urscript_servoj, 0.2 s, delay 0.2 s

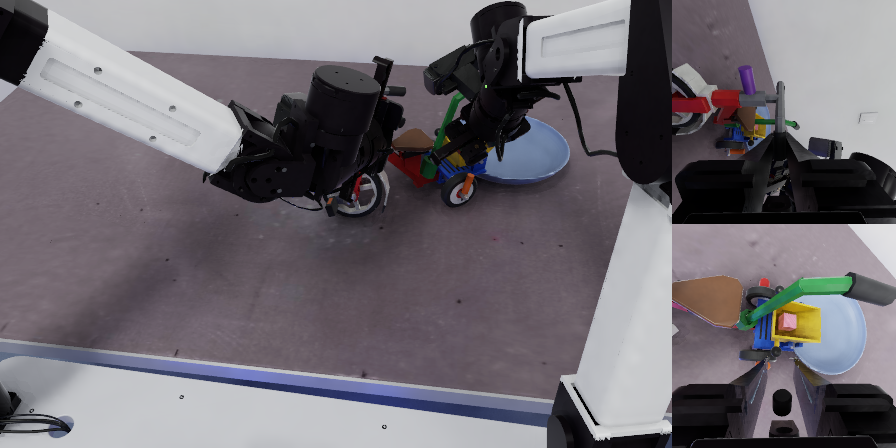R joints 15 98 71 -28 5 -27, 429 -200 106, 56 7 -83, 56 -77 31, 25. L joints -59 107 66 25 -40 -90, 362 -83 183, 92 -30 -24, 17 -23 96, 13. Camera -250 -122 550, 74 13 -66, 17 -99 -1
servoj([0.2560, 1.7125, 1.2379, -0.4818, 0.0865, -0.4759]) # right
rq_move(183) # right
servoj([-1.0353, 1.8714, 1.1456, 0.4402, -0.6979, -1.5749]) # left
rq_move(218) # left

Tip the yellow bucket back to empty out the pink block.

servoj([0.2560, 1.7125, 1.2370, -0.4818, 0.0866, -0.4759]) # right
servoj([-1.0786, 1.9777, 1.2775, 0.3848, -0.8837, -1.6176]) # left
rq_move(255) # left
